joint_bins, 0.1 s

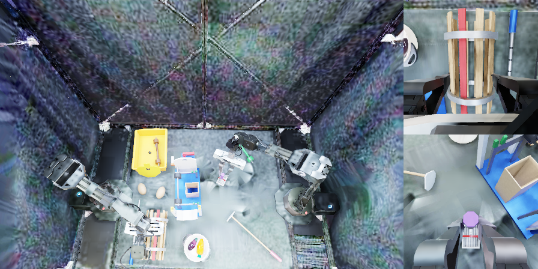R joints -36 10 12 38 78 68, 101 -92 147, -55 26 -80, 43 90 1, 16. L joints -29 -15 30 -7 68 63, -157 224 150, -16 -2 -99, 1 100 -2, 61. Camera -225 -6 1236, 45 2 -89, 2 -100 -1

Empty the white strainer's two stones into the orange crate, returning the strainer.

126 128 128 128 129 127 0 128 128 128 128 128 128 242
